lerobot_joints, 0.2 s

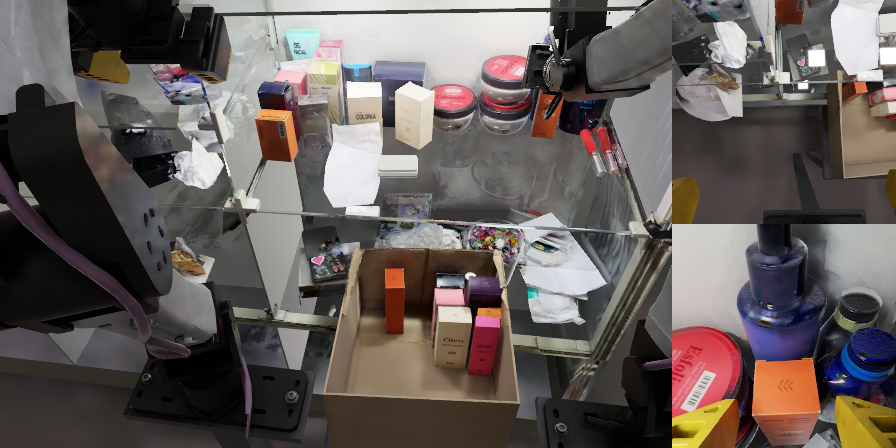R joints 11 106 62 16 17 9, 516 -182 135, 88 -13 -45, -15 -99 -1, 48. L joints 22 64 90 -90 9 18, 197 278 305, 47 1 -88, 2 -100 0, 94. Camera -243 5 552, 68 18 -71, 16 -98 -8
{"right_j1.pos": 10.5, "right_j2.pos": 106.3, "right_j3.pos": 62.2, "right_j4.pos": 15.7, "right_j5.pos": 16.5, "right_j6.pos": 9.2, "right_grip.pos": 51, "left_j1.pos": 21.7, "left_j2.pos": 63.6, "left_j3.pos": 89.8, "left_j4.pos": -89.8, "left_j5.pos": 9.4, "left_j6.pos": 18.3, "left_grip.pos": 100}

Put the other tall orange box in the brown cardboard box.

{"right_j1.pos": 10.0, "right_j2.pos": 110.2, "right_j3.pos": 65.9, "right_j4.pos": 12.6, "right_j5.pos": 15.6, "right_j6.pos": 8.8, "right_grip.pos": 46, "left_j1.pos": 21.7, "left_j2.pos": 63.6, "left_j3.pos": 89.8, "left_j4.pos": -89.8, "left_j5.pos": 9.4, "left_j6.pos": 18.3, "left_grip.pos": 100}
